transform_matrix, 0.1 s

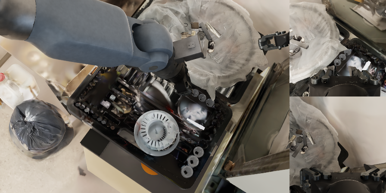R 674 -265 231, 54 -8 -84, 43 -83 36, 103. L 522 -94 86, 21 -50 -84, -90 -43 3, 37. Camera 143 51 870, 36 -4 -93, 29 -95 15
right matrix: 0.724 0.428 0.541 0.674 0.553 -0.829 -0.084 -0.265 0.413 0.359 -0.837 0.231; gripper: 0.103
left matrix: 0.376 -0.902 0.210 0.522 -0.754 -0.430 -0.496 -0.094 0.538 0.028 -0.842 0.086; gripper: 0.037

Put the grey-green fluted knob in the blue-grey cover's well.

right matrix: 0.725 0.429 0.540 0.674 0.553 -0.829 -0.084 -0.265 0.411 0.360 -0.838 0.231
left matrix: 0.362 -0.907 0.218 0.559 -0.747 -0.422 -0.514 -0.082 0.558 0.023 -0.830 0.087; gripper: 0.036
